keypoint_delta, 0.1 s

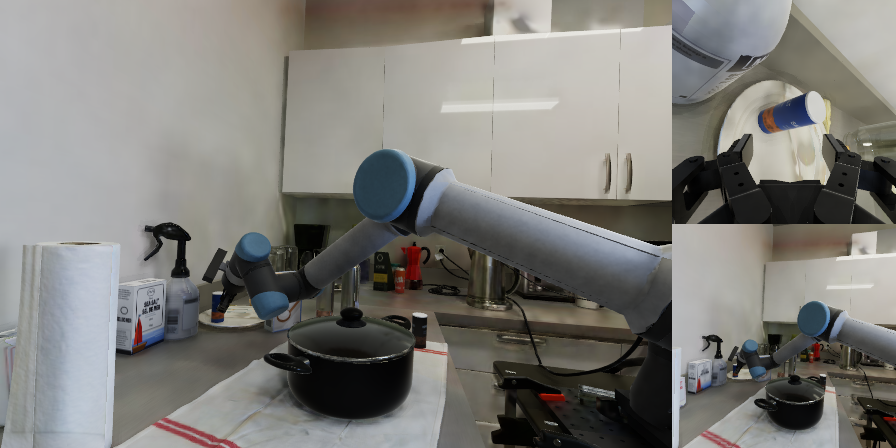R -312 226 954, -43 59 68, 13 -71 69, 62. Camera 320, 0 0 100, 100 -4 0

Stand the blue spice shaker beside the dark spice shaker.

R500497506477485498512511498
